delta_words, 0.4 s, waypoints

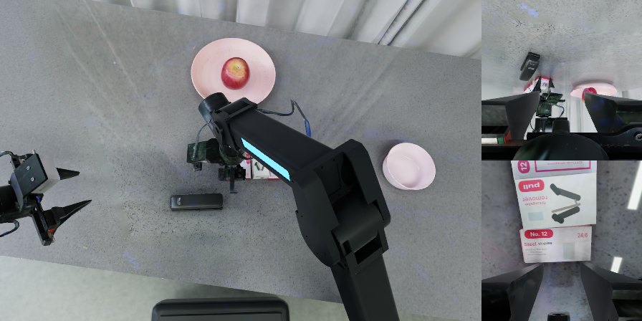R 22 702 231, 1 100 -1, -2 -1 -100, 40. L -271 565 136, 66 64 39, -51 1 86, 60. Camera 715, 6 94 33, 100 -6 0

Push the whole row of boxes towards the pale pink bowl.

R right 36 away 3 tipaway 1 L right 0
